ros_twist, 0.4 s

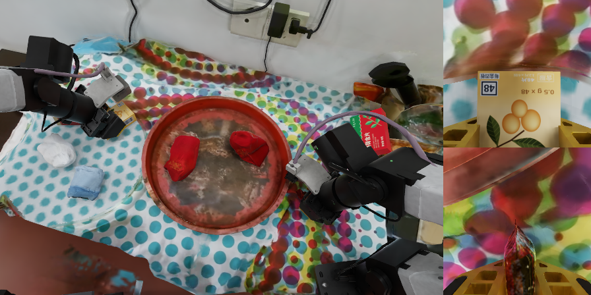R 156 -243 14, 9 8 -99, 61 -80 -1, 15. L 402 187 24, 29 -39 -87, -79 -61 1, 45. Camera 44 3 563, 43 -11 -90, -11 -99 6

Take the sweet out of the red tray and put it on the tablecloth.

right_twist: {linear: {x: 0.000, y: 0.000, z: 0.000}, angular: {x: 0.00, y: 0.01, z: 0.00}}
right_gripper: {position: 0.010}
left_twist: {linear: {x: 0.000, y: 0.000, z: 0.000}, angular: {x: 0.00, y: 0.00, z: 0.00}}
left_gripper: {position: 0.043}
